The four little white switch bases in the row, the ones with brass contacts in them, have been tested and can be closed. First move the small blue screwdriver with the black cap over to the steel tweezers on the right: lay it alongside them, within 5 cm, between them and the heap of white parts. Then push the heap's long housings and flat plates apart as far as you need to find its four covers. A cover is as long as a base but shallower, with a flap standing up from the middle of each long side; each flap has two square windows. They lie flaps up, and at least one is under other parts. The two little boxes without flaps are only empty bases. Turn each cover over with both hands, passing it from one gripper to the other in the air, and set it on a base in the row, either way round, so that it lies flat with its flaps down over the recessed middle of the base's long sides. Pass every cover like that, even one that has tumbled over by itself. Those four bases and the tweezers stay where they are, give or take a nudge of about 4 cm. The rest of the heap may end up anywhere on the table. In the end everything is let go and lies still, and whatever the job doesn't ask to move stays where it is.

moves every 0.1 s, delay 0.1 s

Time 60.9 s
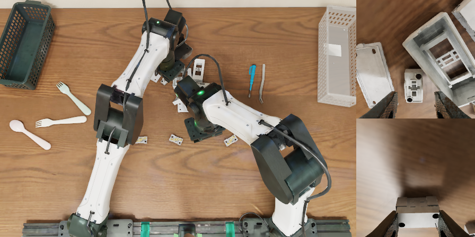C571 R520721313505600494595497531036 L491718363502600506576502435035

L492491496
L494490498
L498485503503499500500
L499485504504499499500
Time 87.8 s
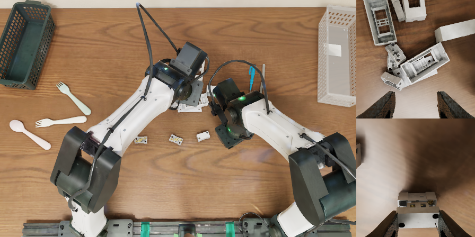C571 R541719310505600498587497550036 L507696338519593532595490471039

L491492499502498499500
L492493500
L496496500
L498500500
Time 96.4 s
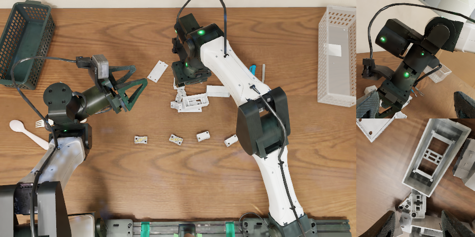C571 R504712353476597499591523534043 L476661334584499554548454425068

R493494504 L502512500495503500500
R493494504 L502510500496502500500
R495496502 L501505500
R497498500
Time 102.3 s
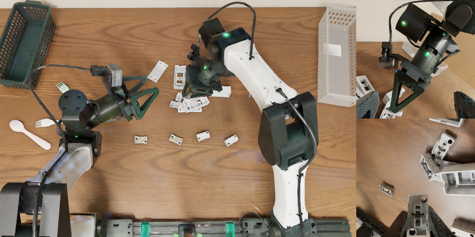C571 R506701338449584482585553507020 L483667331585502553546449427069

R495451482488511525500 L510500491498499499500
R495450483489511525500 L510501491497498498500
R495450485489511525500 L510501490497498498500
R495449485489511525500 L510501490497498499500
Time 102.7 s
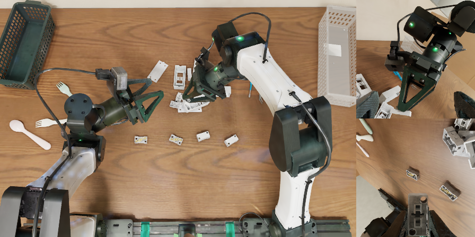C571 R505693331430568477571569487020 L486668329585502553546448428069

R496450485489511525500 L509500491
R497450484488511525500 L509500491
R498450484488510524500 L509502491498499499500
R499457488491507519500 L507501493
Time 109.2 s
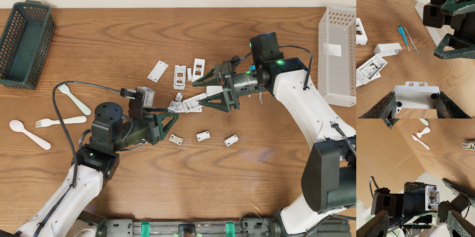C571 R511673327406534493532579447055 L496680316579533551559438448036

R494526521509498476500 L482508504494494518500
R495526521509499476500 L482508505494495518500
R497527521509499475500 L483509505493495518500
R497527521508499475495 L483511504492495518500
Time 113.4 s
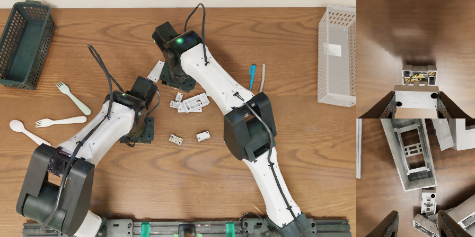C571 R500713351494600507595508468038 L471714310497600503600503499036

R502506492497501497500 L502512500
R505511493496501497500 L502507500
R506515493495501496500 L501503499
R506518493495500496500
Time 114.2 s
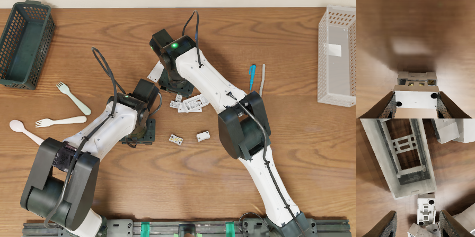C571 R500719349498600502594503467040 L471718310497600502600503499036

R504512495497500498500
R504509495497500498500
R504506495497500498500
R504506495497500498500
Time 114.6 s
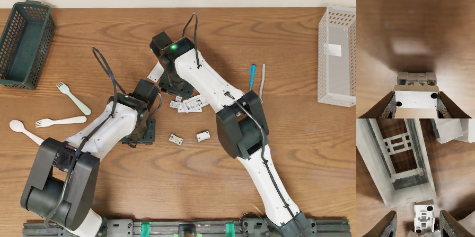C571 R501723348500600500594500467040 L471718310497600502600503499036

R503504496
R503501497
R502501497
R502500497
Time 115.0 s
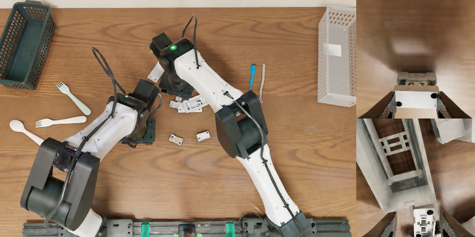C571 R501724348500600499594500467040 L471718310497600502600503499036

R502501498
hold
hold
hold
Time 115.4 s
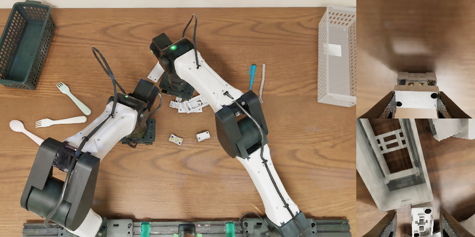C571 R501724347501600498594499467040 L471718310497600502600503499036

R501501500500500500474 L499503499
R501501500500500500474 L499505498499500500500
R501500499500500500488 L498507497497500501500
R501501499500500500495 L498507497497500501500
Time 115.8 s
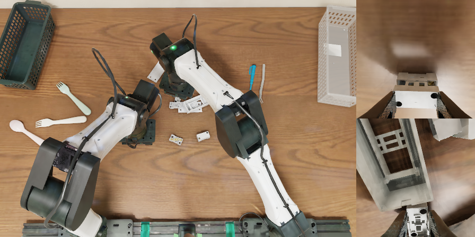C571 R501724347501600498594499467021 L471718310497600502600503499036

R501501499500500500495 L499506498
R502501498499500500495 L499503499
R502501498499500500505 L499502499
R501501498 L499502499
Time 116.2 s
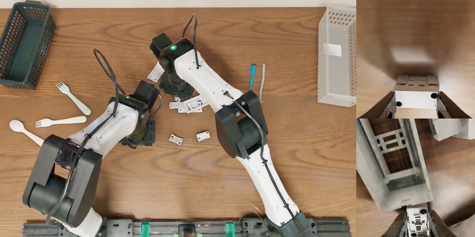C571 R501724347501600498594499467021 L471720310496600500600504499036

R500501498 L499502499
R501500498
R501500498
R501500498
R500500498
R500501498
R499488500502500501500 L500501500499500500518
R497475503504500503500 L500500500499500500518
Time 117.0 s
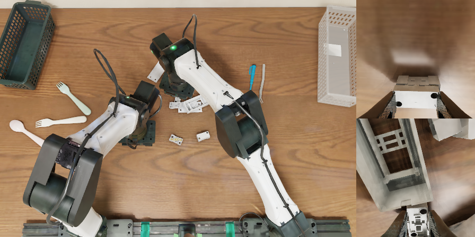C571 R501724347501600499594499467021 L471720309496600500600504499040

R501463497505501504500 L500500500500500500510
R504450493505501505500
R502448495506501506500 L501498501
R497447499508504512500 L502491504503500499500
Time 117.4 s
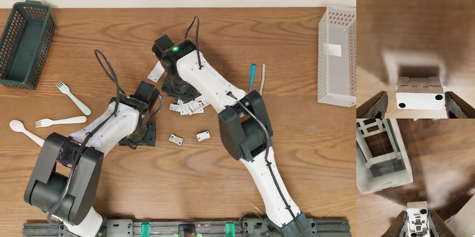C571 R504720344502600497594498467021 L471721309496600499600504498053

R497454496507507515500 L503484507506500497500
R496462496506508517500 L503469506507500495500
R496465499505508518500 L504455504508499493500
R495468501505507516500 L505451504508499492500
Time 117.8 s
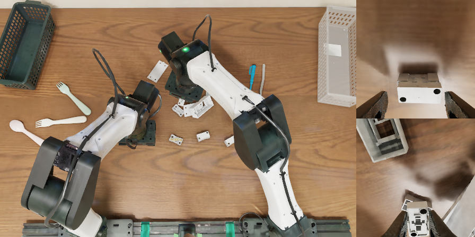C571 R504712341492600502592509463021 L471717309497600501600503499053

R494469499505508518500 L509456510511497486500
R493467499505508519500 L512461514514495481500
R493464497505509521500 L513466512515495478500
R493463498505508522500 L514472507514496477500
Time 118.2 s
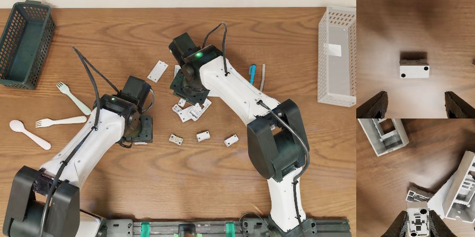C571 R505709339479598506587522456021 L472705311508599512600491501053

R493463496504508522500 L513478501512498477505
R493464496504507523500 L514479501511498477505
R493464496504506523500 L514478501512499477500
R493464495504506523500 L514477501513500477500
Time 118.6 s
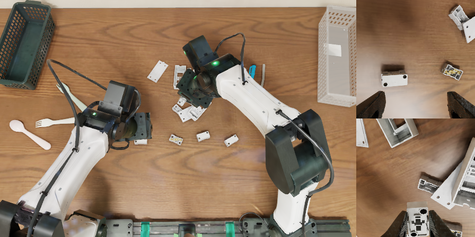C571 R505705338464593512579537451021 L474700313526593526596473502057

R493463495504505523500 L514476500513502477500
R493462494503504523500 L514476500513503478500
R494462494503503523500 L515475500514505479500
R494462493504503523500 L515475499514506479500
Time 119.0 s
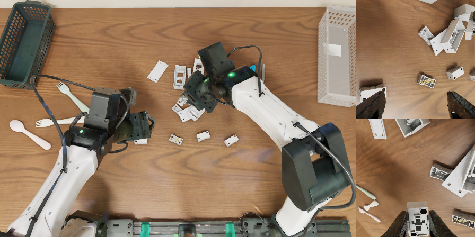C571 R504699335446582518566555448021 L477694315547577543587451494057

R494462492504501523500 L515475499515507480505
R494462491503500523500 L514476498515508480505
R494461492503499524500 L514476497515510482500
R494461491503499524500 L514476496514511483500
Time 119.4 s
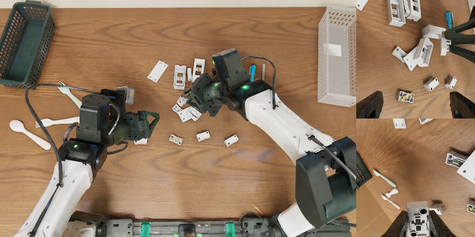C571 R504695333433571522554567448021 L480688317560560553577440480061

R495461489503497523500 L514476496515512484500
R495460488503496523500 L513476496515513485500
R496460488504494522500 L513477495515515486505
R496460487504493522500 L513480494515516487505
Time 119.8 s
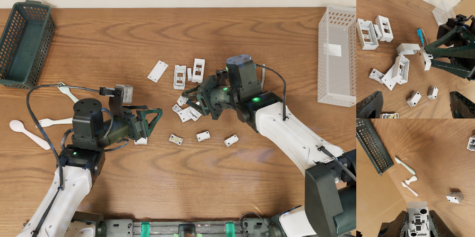C571 R504688331419553525537579451021 L484680319574535557563435457062

R497460486504492522500 L513484493513517489500
R497460485504490521500 L512485493512517491500
R498461484504489520500 L511484494513518492500
R498460483505487519500 L511484494514518493500
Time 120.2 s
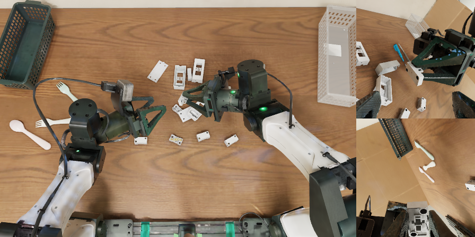C571 R503681329409535523522587456020 L487673321585515550549441436065

R499461482505486518500 L510485493514519495500
R500460481505485517500 L510484494514519496500
R500462481505483515500 L509480496515519497505
R501464480505482514500 L509475499517519498505
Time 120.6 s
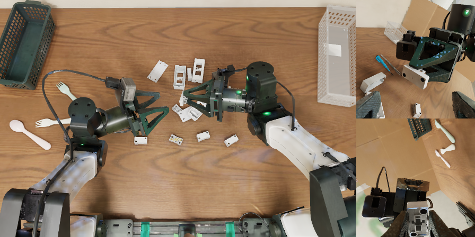C571 R503675326403520516512592463020 L490671320592504539536450421065

R498467478505481512500 L509474500518519499500
R496473476503480509500 L508476500518519500500
R496483482500484505500 L505483499512514501500
R498489489500489503500 L502489498506509501500
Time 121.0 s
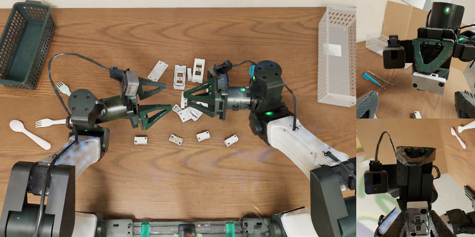C571 R503666320400506500506595470020 L493664322598496521518467407070

R499489495502493503500 L501492498504506501500
R499488498503496502500 L500492500503504500500
R498490499502497502500 L500492501503502500500
R499491499502497501500 L499492502503502500500
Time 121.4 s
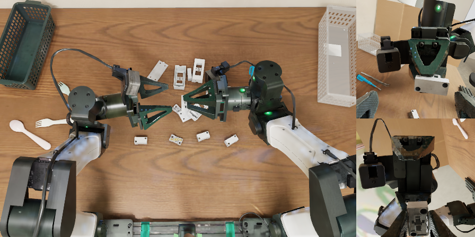C571 R502665318400504495506595470020 L494664321599496516514469406070

R499491500502497501500 L499493502
R499492502502498501500 L499495501
R499491503504499501500 L499498501
R499495502
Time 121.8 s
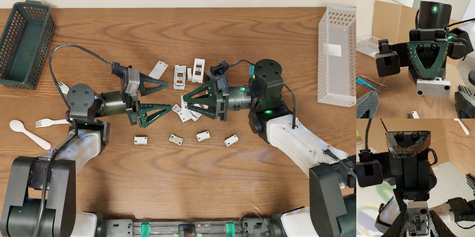C571 R502664318400504493506595470020 L494662321599496514512471405070

R499498501
hold
hold
L507501498502502500500
L513502495503504500500
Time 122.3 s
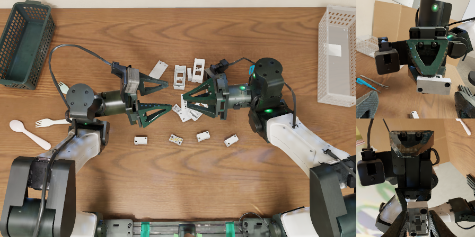C571 R502663318400504492506595471020 L494662321599496514512471405070

L516504494503505500500
L518504493503506500500
L513502494503504500500
L511501494502504500500
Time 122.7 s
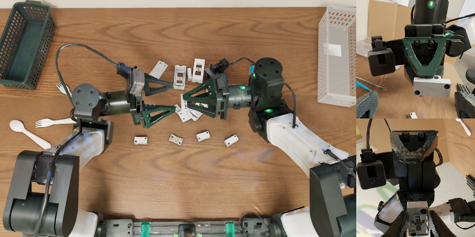C571 R502663318400504492506596472020 L497663320599495510508473404070

L511500492502504500500
L512501491502504500500
L513501491502504500500
L512501491501504501500
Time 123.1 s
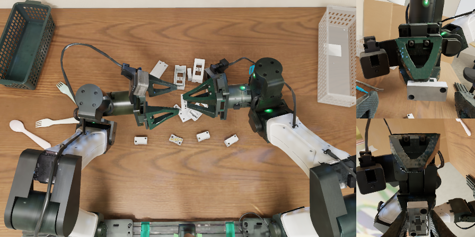C571 R502663318400504492506596472020 L499663319600495507506474404070

L510501493501503501500
L507500495503502500500
L505497495504502500500
L505498495503502500500
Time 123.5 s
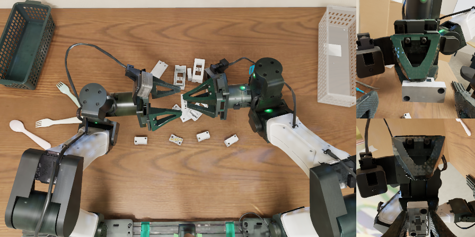C571 R502663318400504492506596472020 L500663318600496505504473404070

L505499496
L505499496
L504499496
L502499498
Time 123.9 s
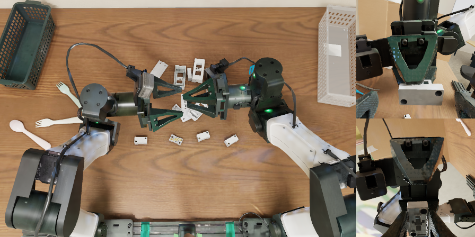C571 R502663318400504492506596472020 L501663318600496504503475403070

L501499498
hold
hold
hold
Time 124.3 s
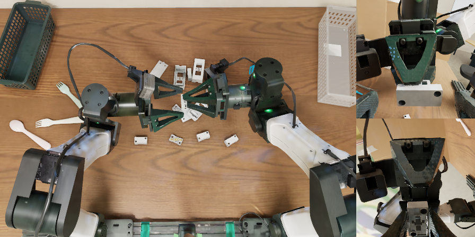C571 R502663318400504492506596472020 L502663317600496504502475403070

hold
hold
hold
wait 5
L500500500499500500461
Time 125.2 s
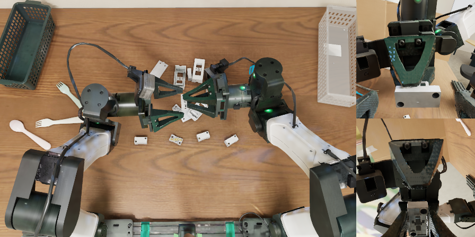C571 R502663318400504492506596472020 L502663317600496504502476403070

L500500500499500500461
L500500500500500500482
L500500500500500500495
L500500500500500500495
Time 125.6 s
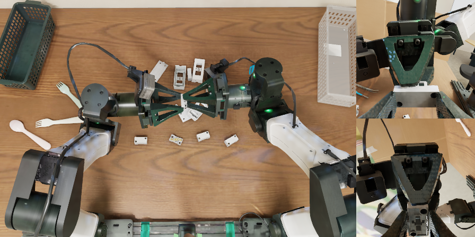C571 R502663318400504493506596472020 L502663317600496503502476403036

L500500500500500500495
L500500500500500500505
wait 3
R500500500500500500537
R500500500500500500537
R500500500500500500518
hold
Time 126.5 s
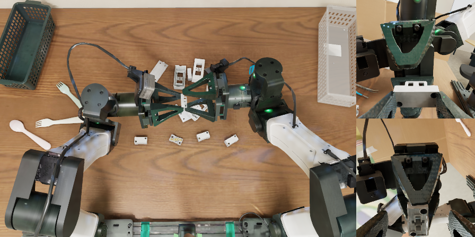C571 R502663318400504493506596472056 L502663317600496503502476403036

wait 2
R507500506500503500500 L496500504500498500500
R515500512500505500500 L492500507500496500500
R526500518502510498500 L492506506494492500500
R534500520504513496500 L493512504488488501500
R532496513512512493500 L493518504484485502500
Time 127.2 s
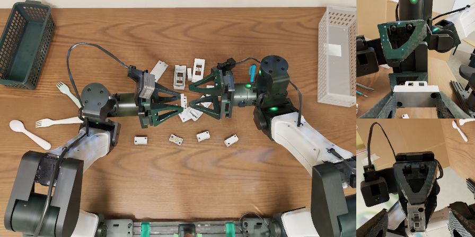C571 R506664321400505497505595468056 L501663317600496504503474404036

R526488506521510491500 L494521504484483503500
R522485500529508487500 L495522505484482505500
R522488499531508484500 L495523505484482506500
R523491500532508482500 L496523504486483508500
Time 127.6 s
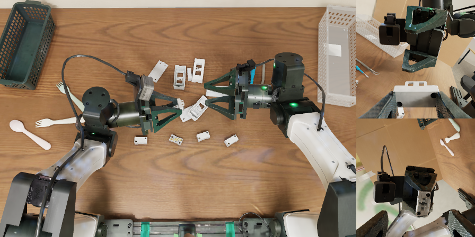C571 R516666323402517511513593467056 L500669316598504519518451414036

R524493501532509481500 L496525504486484509500
R524494500530509480500 L496526504486485511500
R525496499527509480500 L495526504486485512500
R526499498524510480500 L495525504488487514500
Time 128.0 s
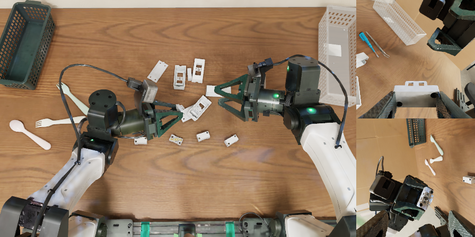C571 R522665322407529524526595486056 L500674316594516529533439428036

R526502498522510480500 L495521505490488515500
R526507496519511479500 L496516508492489516500
R527512494516511479500 L497512511493490517500
R528515494515511479500 L496511511494492518500
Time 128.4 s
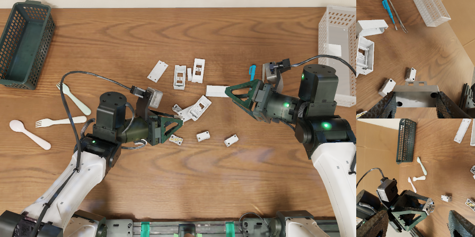C571 R531661321419539543546589506056 L499684313586541532552432448036

R529514494515512479500 L496513511494493518500
R529514494515512479500 L496514510494494519500
R529515494514512480500 L496518510493495520500
R529515494513512480500 L496521510493497521500
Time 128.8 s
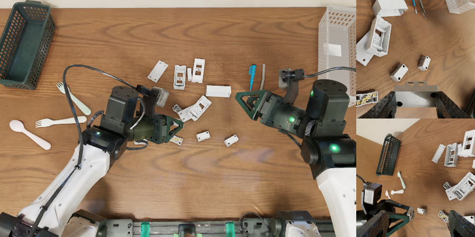C571 R538662319433545559563576515056 L499688312574560529567438459036

R529515495513512480500 L496521510493498522500
R530513495514512479500 L496521509493499523500
R531513496514513479500 L495520509494500523500
R531513496514513479500 L495520509495501523500
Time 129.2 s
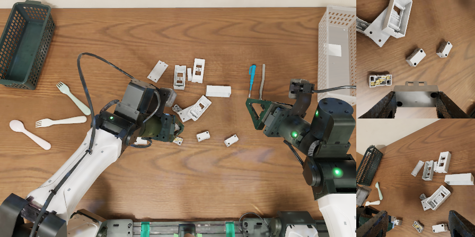C571 R546662317448545573578560518056 L499693311558579520580449467036

R531514496514513479500 L495521508495502523500
R530514495513513479500 L495521508495503523500
R530514495512513480500 L494522508495504523500
R530513495512514480500 L494521508496505523500
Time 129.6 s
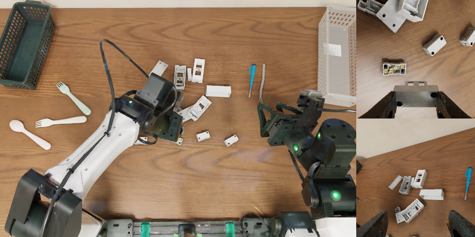C571 R554662316466539586590541517056 L498698311539592510588466468036

R530513495513513480500 L494521507496506523500
R530514495512513479500 L495523507496507523500
R528515495511513480500 L494524507497507523500
R521514496507510485500 L494520507499505517500
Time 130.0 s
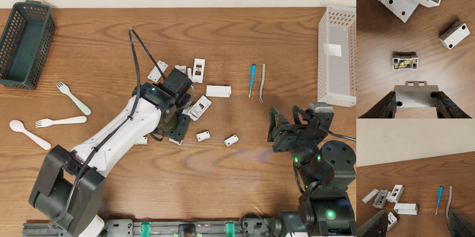C571 R561661314482528594597523512056 L498702310521598501591481464036

R517514497504508488500 L494519507500504512500
R513513498503506491500 L494518507500503509500
R512511498503505492500 L496519505499503508500
R510512498502505493500 L496519504499502507500
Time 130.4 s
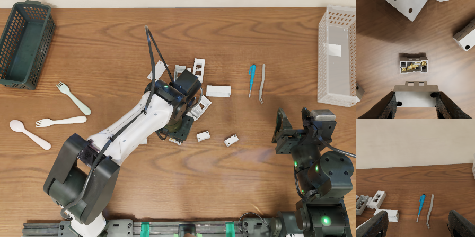C571 R566662313493521598599509505056 L498707311509600499591492460036

R509512498502504494500 L497517504499502506500
R509512498502504495500 L497517504499502506500
R509512498501504495500 L497517503499502506500
R509512498501504496500 L498516504499502506500
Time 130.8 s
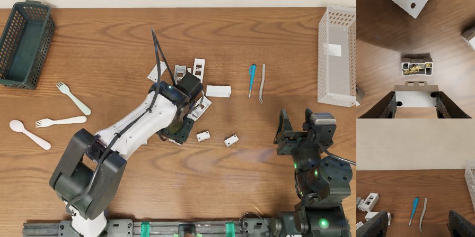C571 R568662312497517599600503503056 L497710311504600497591495458036

R507512499500503497500 L498513504500501505500
R505512499499503498500 L498511505500501504500
R504511499 L498509505500501503500
R503511499 L498509505
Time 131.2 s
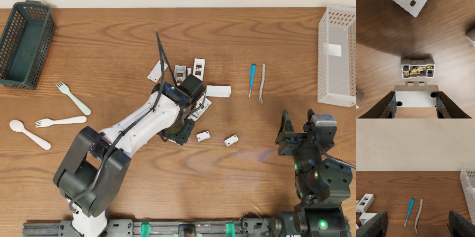C571 R569662312499515599600501501056 L497712310502600497591497458036

R503511499 L498509504
R502509500 L498509504
R501505500 L498507504
L499504504
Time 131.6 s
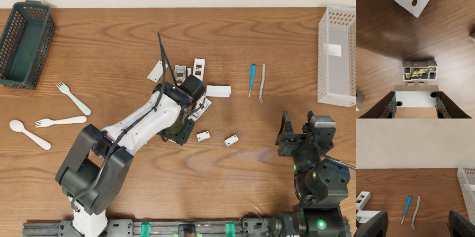C571 R570664312501517599600500499056 L497713311500600496590498457036

L500501503
hold
hold
hold
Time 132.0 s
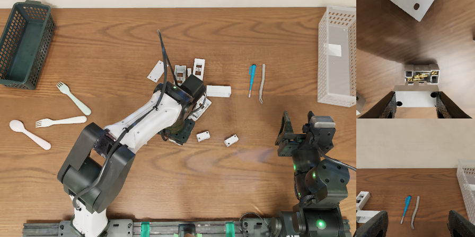C571 R570665312502517599600500498056 L497714311499600497590499457036

L501503500
L502506499501499500500
L502507498
L501509495
L500511491498498501500
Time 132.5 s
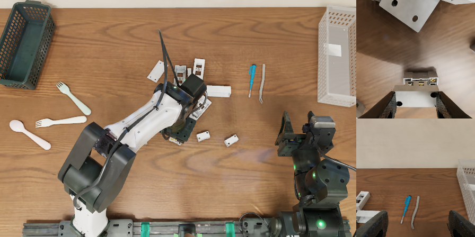C571 R570665312502517599600500498056 L498714313501600499590499456036

L500512490498498501500
L498510489497498502500
L495510487496498502500
L494509487496498502500
